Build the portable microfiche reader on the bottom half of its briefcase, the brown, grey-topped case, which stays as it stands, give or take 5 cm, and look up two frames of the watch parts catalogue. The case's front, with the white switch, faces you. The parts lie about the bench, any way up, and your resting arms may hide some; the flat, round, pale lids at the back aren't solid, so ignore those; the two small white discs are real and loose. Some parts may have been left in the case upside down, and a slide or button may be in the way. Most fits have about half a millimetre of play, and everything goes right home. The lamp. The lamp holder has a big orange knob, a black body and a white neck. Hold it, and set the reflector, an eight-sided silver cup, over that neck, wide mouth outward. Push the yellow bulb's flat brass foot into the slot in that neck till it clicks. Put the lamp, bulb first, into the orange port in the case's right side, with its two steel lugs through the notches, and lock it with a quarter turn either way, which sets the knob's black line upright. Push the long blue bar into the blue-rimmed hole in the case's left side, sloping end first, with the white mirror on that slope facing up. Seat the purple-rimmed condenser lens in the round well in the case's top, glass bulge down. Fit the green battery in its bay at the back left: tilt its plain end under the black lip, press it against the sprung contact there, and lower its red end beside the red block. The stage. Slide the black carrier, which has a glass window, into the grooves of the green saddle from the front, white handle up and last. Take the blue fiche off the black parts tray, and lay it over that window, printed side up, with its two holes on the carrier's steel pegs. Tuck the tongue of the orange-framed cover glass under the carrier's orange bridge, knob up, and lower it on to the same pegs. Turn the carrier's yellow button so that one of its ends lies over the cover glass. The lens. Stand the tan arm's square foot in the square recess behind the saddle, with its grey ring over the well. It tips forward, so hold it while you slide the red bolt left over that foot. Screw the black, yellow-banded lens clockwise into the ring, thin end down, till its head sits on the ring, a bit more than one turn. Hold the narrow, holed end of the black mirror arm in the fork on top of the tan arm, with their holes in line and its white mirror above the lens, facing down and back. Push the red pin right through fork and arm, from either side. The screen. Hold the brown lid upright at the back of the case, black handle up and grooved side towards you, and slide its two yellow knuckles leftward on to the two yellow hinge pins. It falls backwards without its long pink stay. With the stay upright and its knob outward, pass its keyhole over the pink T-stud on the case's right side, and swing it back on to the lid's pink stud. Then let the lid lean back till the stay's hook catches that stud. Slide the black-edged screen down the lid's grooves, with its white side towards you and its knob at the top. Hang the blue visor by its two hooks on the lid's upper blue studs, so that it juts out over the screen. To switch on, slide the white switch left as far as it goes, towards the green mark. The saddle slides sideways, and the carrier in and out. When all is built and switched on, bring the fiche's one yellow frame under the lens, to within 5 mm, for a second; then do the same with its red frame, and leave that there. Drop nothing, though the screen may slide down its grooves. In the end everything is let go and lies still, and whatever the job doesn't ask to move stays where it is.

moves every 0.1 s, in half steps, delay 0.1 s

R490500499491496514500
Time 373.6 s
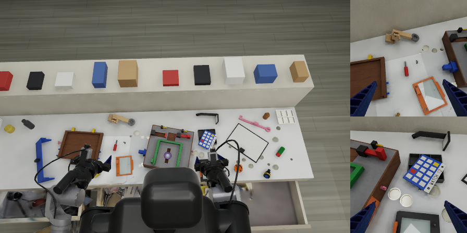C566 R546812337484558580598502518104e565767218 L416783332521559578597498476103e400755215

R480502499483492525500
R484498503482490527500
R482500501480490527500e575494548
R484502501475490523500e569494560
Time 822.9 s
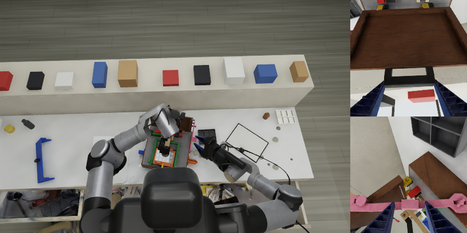C566 R532811358443545569490579440046e609741269 L500770381507586550402498518076e440730313

R505494490
R504494492
R507492490
R507492490
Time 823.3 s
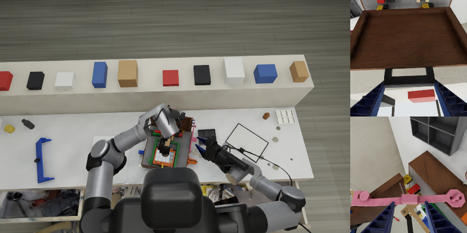C566 R534810356443545569489579440046e610739267 L500770381507586550402498518076e440730313

R507494490
R507492490
R504494492
R500498496
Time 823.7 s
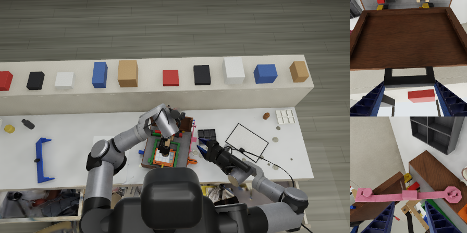C566 R535809354444545569489579440046e612737266 L500770381507586550402498518076e440730313

hold
hold
hold
L500500500500500500507
hold
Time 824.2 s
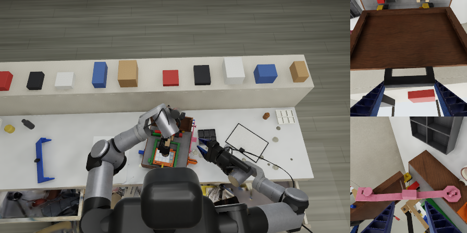C566 R535809354444545569489579440046e612737266 L500770381507586550402498518076e440730313

hold
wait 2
L500500504
L500502508
L499502510500500502500
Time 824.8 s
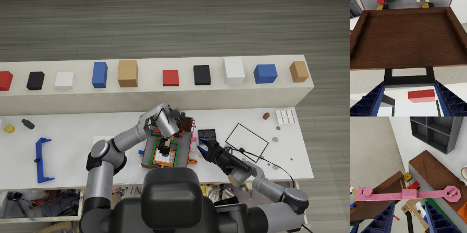C566 R535809354443545569489579440046e612737266 L500770381508586550402498518076e440730313

L499502510
L499502510
L497502512
L497502512
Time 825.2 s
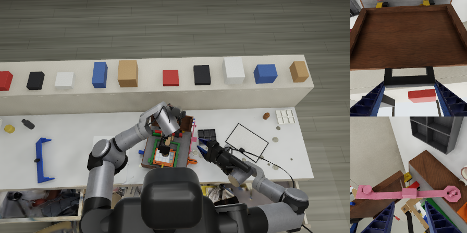C566 R535809354443545569489579440046e612737266 L501771383507587549402498518076e441729313

L497502512
L497502512500498502500
L497502512
L497502512
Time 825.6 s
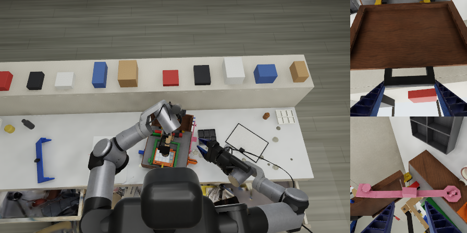C566 R535809354443545569489579440046e612737266 L501771385507587549402498518076e443728314

L497502512
L497502512
L497502512
L497502510
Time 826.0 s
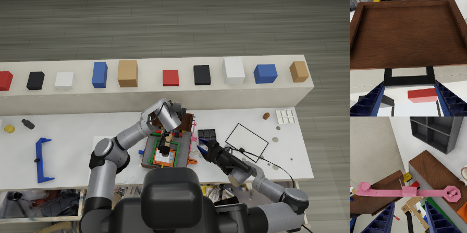C566 R535809354443545569489579440046e612737266 L501771387507587549402498518076e444728314

L497502510
L497502512
L497502512
L497504512
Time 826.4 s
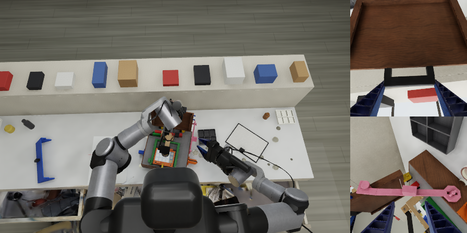C566 R535809354443545569489579440046e612737266 L502771389507587549402498518076e445727314

L497504512
L497504512
L497504512
L497504510
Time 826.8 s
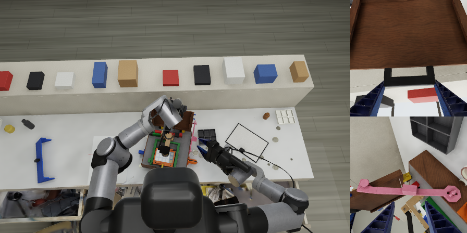C566 R535809354443545569489579440046e612737266 L502772391507587549402498518076e447726314

L497502510
L497504510
L497504512
L497504512
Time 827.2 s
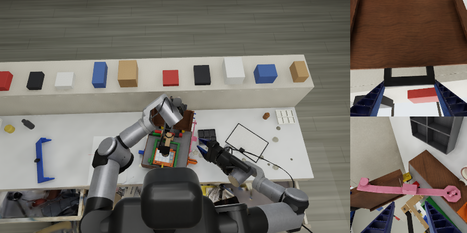C566 R535809354443545569489579440046e612737266 L502772393507587549402497518076e448726314

L496502506
L496500502
L496500502e496490502
L496500502
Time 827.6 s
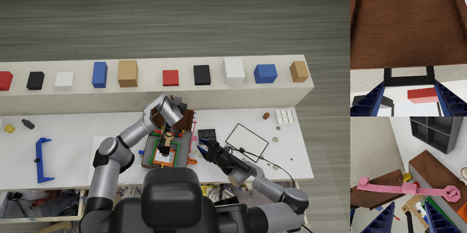C566 R535809354443545569489579440046e612737266 L502773394507587549402497518076e449725314

L496500504
L496500502
hold
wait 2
L498500502500500502523
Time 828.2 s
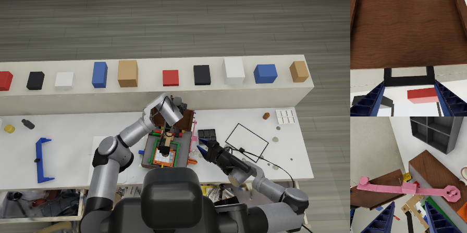C566 R535809354443545569489579440046e612737266 L502773394507587549402497518076e448724314

L498500500500500502523
L502500498500500500514
hold
hold
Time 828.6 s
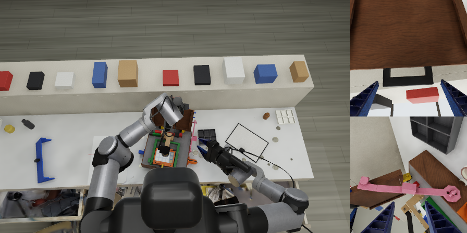C566 R535809354443545569489579440046e612737266 L502773394506587549402497517098e448724314

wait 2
L499480488
L497458476
L478456467500500502500
L458466462502498504500
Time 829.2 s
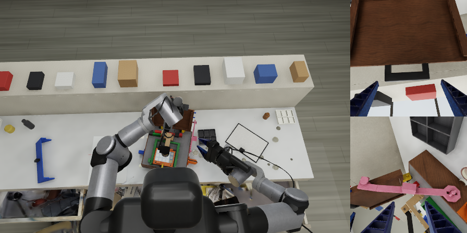C566 R535809354443545569489579440046e612737266 L500768390505587549402496517098e446723315

L464484472
L463502476500498504500
L445514475500496508500
L435520474499494510500
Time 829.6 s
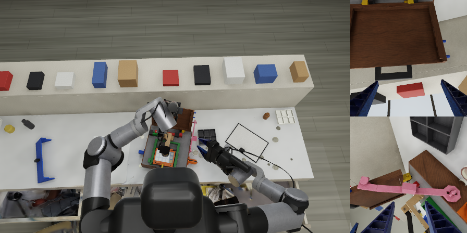C566 R535809354443545569489579440046e612737266 L491766384501587550401492515098e438725314

L461514482500498506500
L461512482500498506500
L445516477500496508500
L433520472500494508500
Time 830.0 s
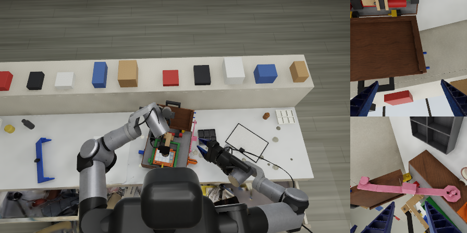C566 R535809354443545569489579440046e612737266 L481769380495587549402487512098e430727313

L459512482
L459512482500498506500
L445516477500496508500
L433522474499494510500
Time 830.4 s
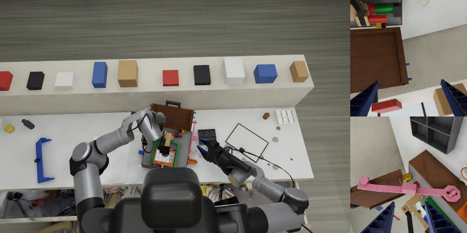C566 R535809354443545569489579440046e612737266 L470772376489587549402483509098e422730311

L461512482500496506500
L459512482500498506460
L445516477500496508460
L431522472497494510460
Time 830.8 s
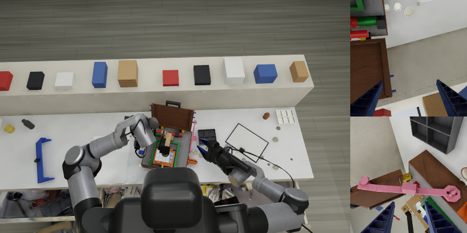C566 R535809354443545569489579440046e612737266 L460775371483586548403477506075e415731307

L461512482500498506463
L459512482500496506475
L445516477500496506490
L431520472500494508500
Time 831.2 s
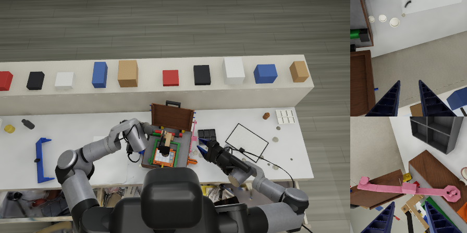C566 R535809354443545569489579440046e612737266 L449778367477585547404472504030e408732304

L461512482500496506500
L461512482500498506500
L445516477500496508500
L433520472499494510500
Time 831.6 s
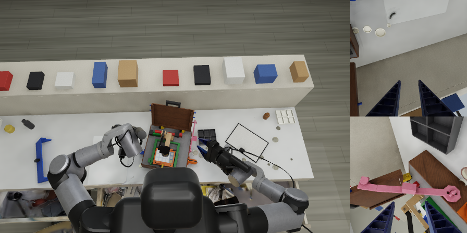C566 R535809354443545569489579440046e612737266 L438781363472584546405468501029e401733299

L461512482
L461514482500498504500
L447516477500496506500e472512466
L433520472499494510500e468512460
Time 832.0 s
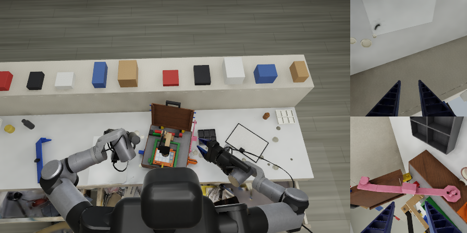C566 R535809354443545569489579440046e612737266 L428785358466583545407463498029e395733293

L461512482500496506500
L461510484500496504500
L445514479500496506500
L433518472499494510500
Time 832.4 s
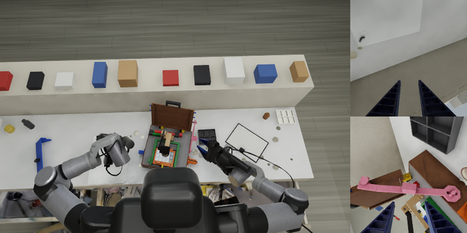C566 R535809354443545569489579440046e612737266 L417788354460581543409458495029e390734287

L461512482500498506500e484510471
L461514482498498504500e486512467
L445514479500494506500
L433518472499494510500
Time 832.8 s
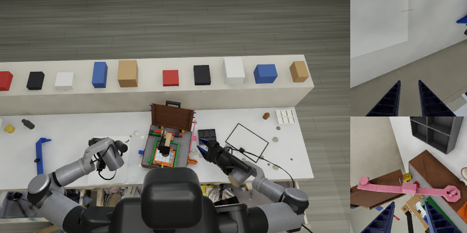C566 R535809354443545569489579440046e612737266 L407791349455579542412454493029e385734280

L461512482
L461514482500496504500
L447516479502496506500e484508459
L434518470499494510500e483510451
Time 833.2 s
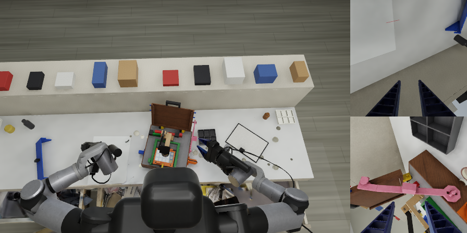C566 R535809354443545569489579440046e612737266 L398793346451577541414450491029e382732275

L459512480498496506500
L457510484500496506500
L443514481502496506500
L434520470500494508500e489504453
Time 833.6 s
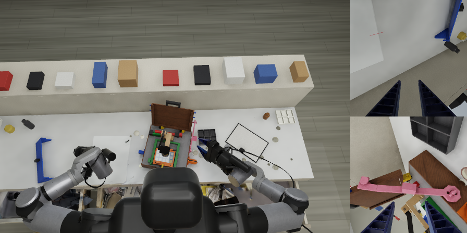C566 R535809354443545569489579440046e612737266 L386797341445574539417445488029e379733267

L457510482500496506500e498518466
L459514482498496506500
L445514481500496508500
L431518472499494510500
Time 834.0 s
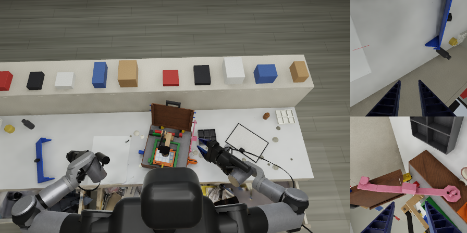C566 R535809354443545569489579440046e612737266 L376800336441571537421441486029e377733259

L455512481500496506500e500514466
L457512480500496506500e502520464
L443516475500494506500
L432518470500492508500
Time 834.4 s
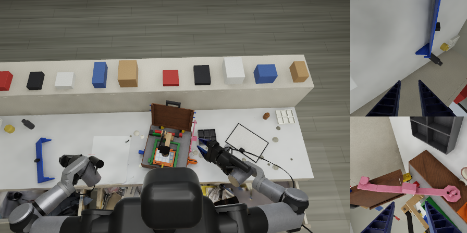C566 R535809354443545569489579440046e612737266 L365803332436568535424437485029e376734253

L455508483500494506500e503512474
L457510482500496506500e506518470
L443514479502494508500
L432520470499494510500
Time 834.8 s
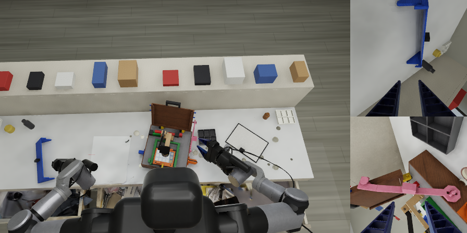C566 R535809354443545569489579440046e612737266 L354806328431565533428433482029e376735248

L457512482500496504500
L457514482498496504500e509518478
L451518487500496506500e513528477
L451522479500494506500
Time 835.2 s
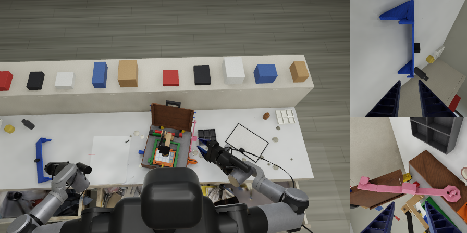C566 R535809354443545569489579440046e612737266 L344809324428562531431430481029e377736244

L461514488500496506500
L472518494
L482520501
L488518503e512522495
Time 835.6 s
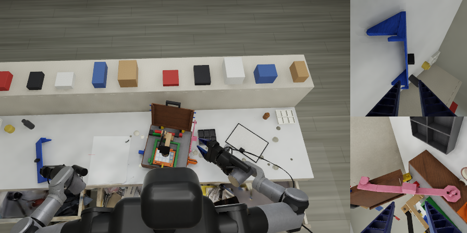C566 R535809354443545569489579440046e612737266 L337813322425560529434428479029e378739242

L490514503e512522493
L490510501
L488506501
L492506504
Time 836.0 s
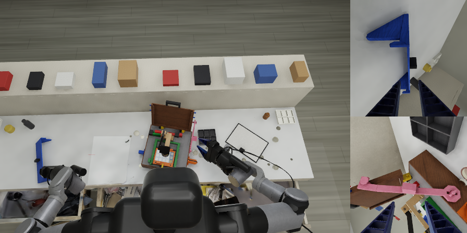C566 R535809354443545569489579440046e612737266 L335816322425560528434428479029e380742242

L494506504
L496508504
L496508504
L498504502
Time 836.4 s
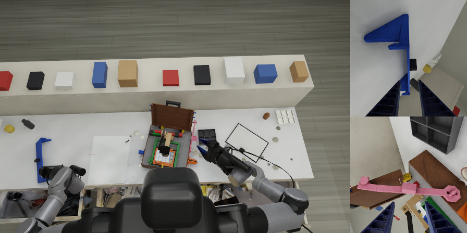C566 R535809354443545569489579440046e612737265 L333818322425560529434428479029e380743243

hold
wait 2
R522500499488508493500
R544502500477518489500
R554496503472524490500
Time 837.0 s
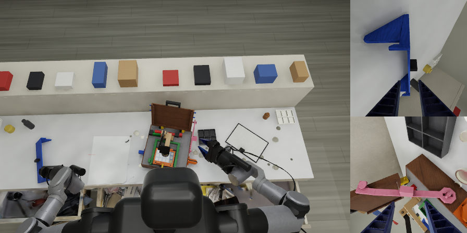C566 R538810354448552568490576435046e611739262 L333818322425560529434428479029e381743243

R560492505475524489500
R556494505475522487500
R550496503475522489500
R550496503475520489493
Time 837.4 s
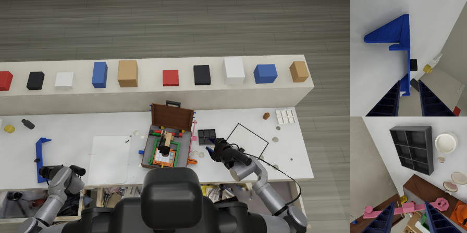C566 R550810353465569563484561423046e608746253 L333818322425560529434428479029e381743243

R550496503475520487493
R552494505473520486500
R550496503473520486500
R552496505475520487500e495496546
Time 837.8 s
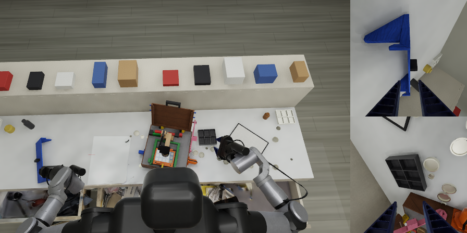C566 R560810353480584551476546414040e609745259 L333818322425560529434428479029e381743243

R550500503473520486500e491498548
R552498505473522488500
R552498503473520486500
R552500501473522486500
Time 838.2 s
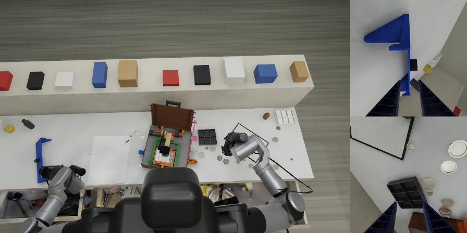C566 R571811353496594534466531411040e607743269 L333818322425560529434428479029e381743243

R550498503473522488500
R552500501473522488500
R552500501473522486500
R550500501471520486500
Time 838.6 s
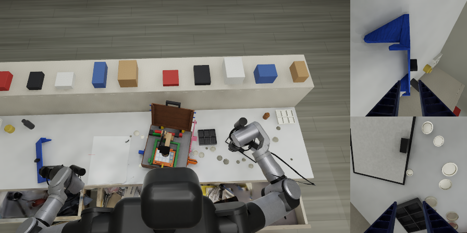C566 R583811352509599514455516412040e604740281 L333818322425560529434428479029e381743243

R550498501471522488500
R548508499473522488500
R542516498477518489500
R534516498482514493500
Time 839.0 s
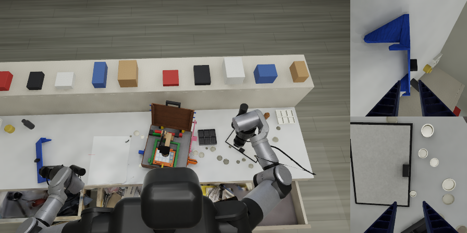C566 R592812352518598491443503418040e597738293 L333818322425560529434428479029e381743243

R520518497492508496500e491486520
R510522497e500490506
R508520496
R506514498
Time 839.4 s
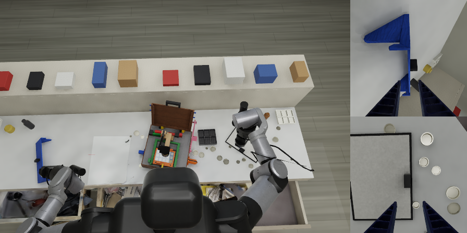C566 R596816352520597485439501421040e594736297 L333818322425560529434428479029e381743243

R504514498
R504514496498500500500
R504514496
R504514498
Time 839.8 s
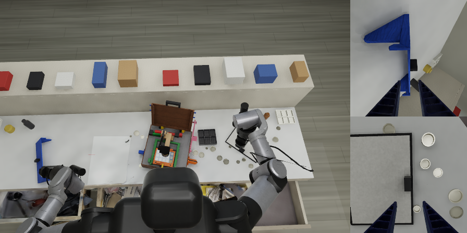C566 R597819351520597485439500421040e594737297 L333818322425560529434428479029e381743243

R504510500
R502504498e500490506
Re502490506
R504498502
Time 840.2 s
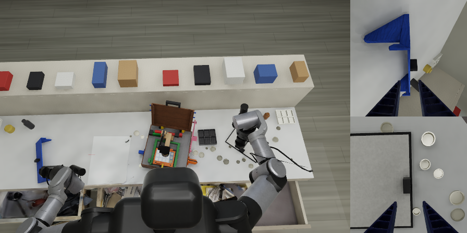C566 R597821351520597484439500421040e594737297 L333818322425560529434428479029e381743243

hold
hold
hold
hold
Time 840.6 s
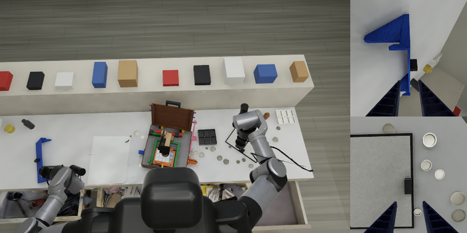C566 R597820351520597485439500421040e594736297 L333818322425560529434428479029e381743243

R502504498
R504510498
R504514496
R504516496
R506516496
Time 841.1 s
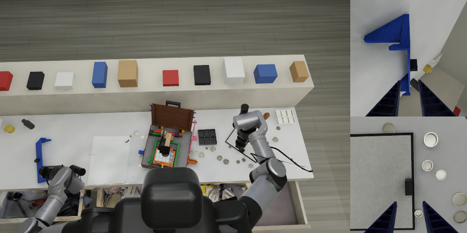C566 R598822351520597485439500421040e594737297 L333818322425560529434428479029e381743243

R508514496
R506510496
R504510498
R504512498498500498500
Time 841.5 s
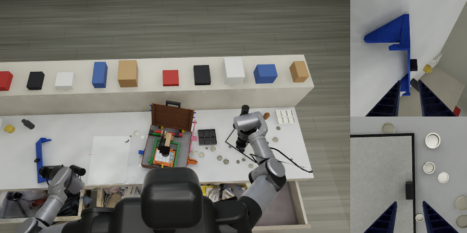C566 R599824351520597485439500421040e593738297 L333818322425560529434428479029e381743243

R506514496
R504514498
R506514498
R504510496
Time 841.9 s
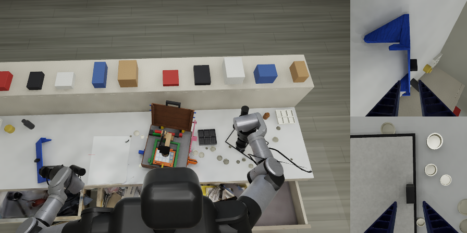C566 R599827351521597484439500421040e592739298 L333818322425560529434428479029e381743243

R504510496
R504512496
R504514496
R504514496
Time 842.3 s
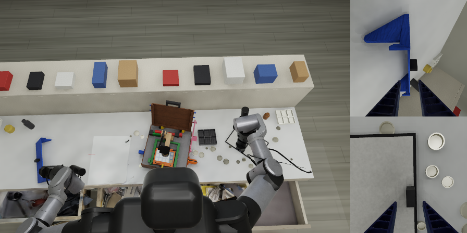C566 R600829350521597484439500421040e591739298 L333818322425560529434428479029e381743243

R504514496
R504514496
R504514494
R504512496
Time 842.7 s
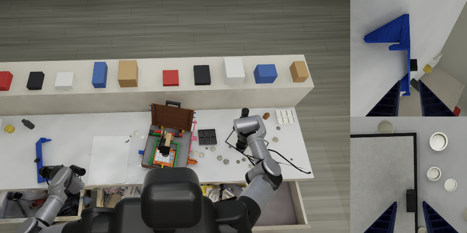C566 R600831350521597484439500421040e590740298 L333818322425560529434428479029e381743243

R504506496
hold
hold
hold
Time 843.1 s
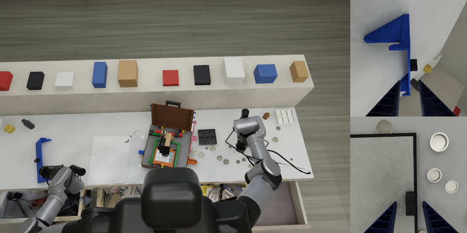C566 R601832350521596484439500421040e590741298 L333818322425560529434428479029e381743243

hold
R500502500500500500460
R500500500500500500460
R502500500500500500475
R500500500500500500487
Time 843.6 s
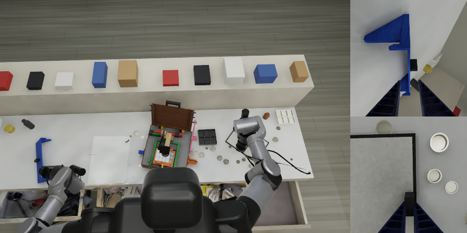C566 R601832350521596484439500421014e590740298 L333818322425560529434428479029e381743243

R500500500500500500487
R500500500500500500487
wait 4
R498474500
R498448502500498500490
R487424509504486502490
R477416513506476502490
